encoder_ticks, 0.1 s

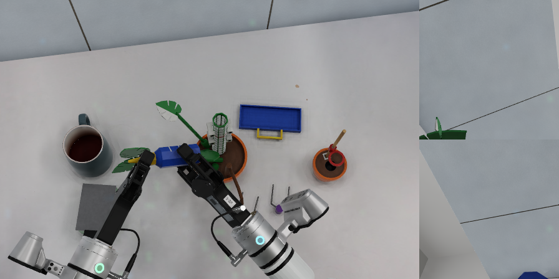R joints 9 119 -152 -60 40 -58 80, 370 36 256, 75 60 28, 12 29 -95, 44. L joints 13 -94 142 106 -54 27 -35, 365 91 274, 86 -51 1, -18 -30 94, 18. Camera 102 23 1030, 35 -4 -94, -11 -99 0
2153,3406,314,1362,2501,1386,2959,44,2196,974,3664,3255,1431,2352,1653,18

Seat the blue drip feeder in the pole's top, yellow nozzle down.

2150,3402,316,1348,2505,1399,2956,0,2196,974,3664,3256,1432,2352,1651,0
